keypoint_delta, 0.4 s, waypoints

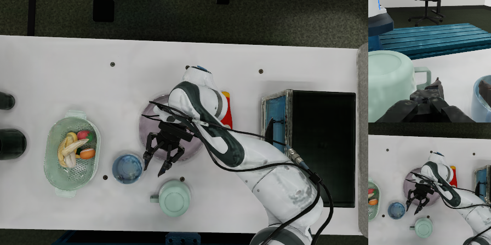R -91 837 -139, -43 36 -83, -90 -7 43, 43. Camera 935, 3 100 4, 100 -3 0

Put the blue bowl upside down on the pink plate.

R483511502480493501478488515
